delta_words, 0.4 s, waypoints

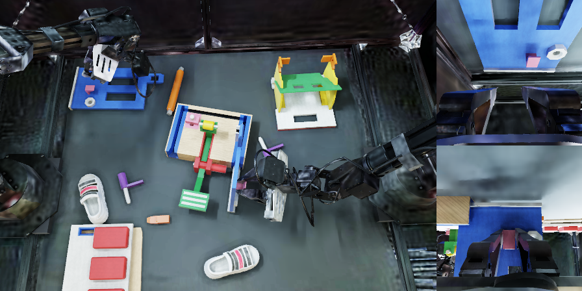R 48 772 224, -85 50 15, -17 0 -99, 15. L -355 755 544, -68 73 3, -3 1 -100, 29. Camera 837, -1 92 39, 100 1 0

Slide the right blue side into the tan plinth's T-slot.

R right 3 down 2 away 11 cw 2 close 15 L left 5 down 5 tipnear 1 tipleft 1 open 1
